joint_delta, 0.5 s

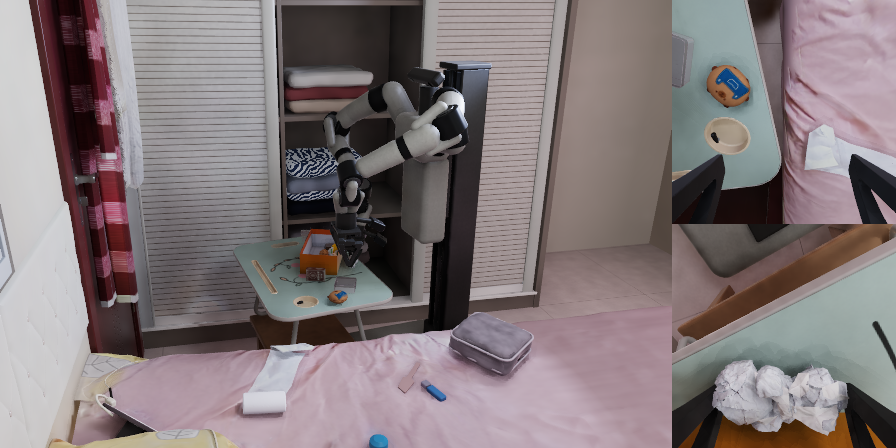R joints -56 42 -114 -120 -51 33 -52, 212 -76 22, 13 -2 -99, 46 89 4, 73. L joints -80 59 -89 -96 -56 -55 -32, 356 238 183, 1 0 -100, 14 99 0, 79. Camera 927 1695 851, -33 -88 -34, -94 35 0

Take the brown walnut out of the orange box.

R442541501428514493474510 L500500500500500500500501
